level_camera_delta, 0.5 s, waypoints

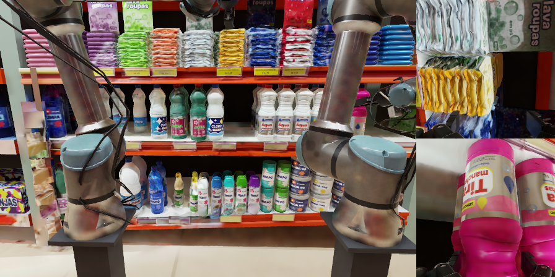R 674 121 1134, -34 36 87, -93 0 -36, 78. L 92 -235 1028, 21 24 95, 5 -97 23, 87. Camera 279, 0 23 97, 100 0 0

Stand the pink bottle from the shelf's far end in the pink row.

R498496498501446500501 L500500500500500500501
